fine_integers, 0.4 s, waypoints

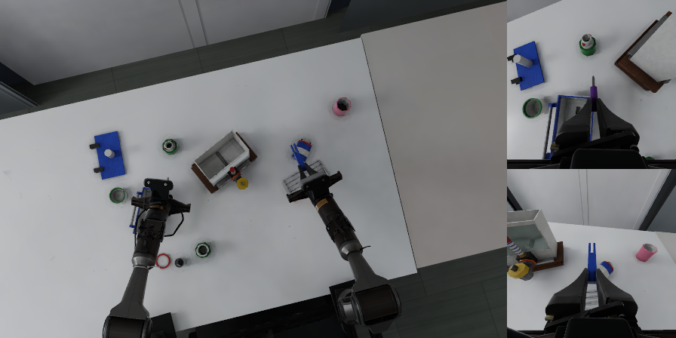R 405 -247 129, 86 18 -48, 20 -98 -2, 15. L 428 167 91, 49 -9 -87, -34 -94 -10, 12. Camera 237 -64 1499, 15 -3 -99, -22 -98 0
40538,-24716,12934,-26004,-2466,-15316,1456,42784,16749,9135,-29790,5656,-8081,1166

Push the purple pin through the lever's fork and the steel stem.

35708,-10569,14151,-24580,-5338,-14671,721,35138,8874,10151,-29865,13560,-9007,450
